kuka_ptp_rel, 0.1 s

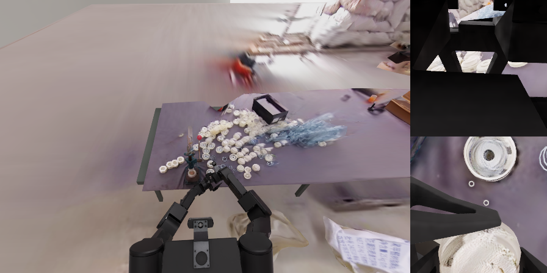R joints -43 21 44 -74 -41 -1 75, 553 -126 90, 32 19 -93, 52 -85 0, 63. L joints 34 3 -36 50 -9 -24 18, 550 -128 90, 53 -85 -4, -80 -49 -34, 83. Camera -122 -9 1235, 69 -3 -72, -4 -100 0

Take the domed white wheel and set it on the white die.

R: GRIP(50.0)
L: PTP_REL {A1 -0.06, A2 0.02, A3 -0.06, A4 0.09, A5 0.03, A6 0.08, A7 -0.12}
L: GRIP(84.3)
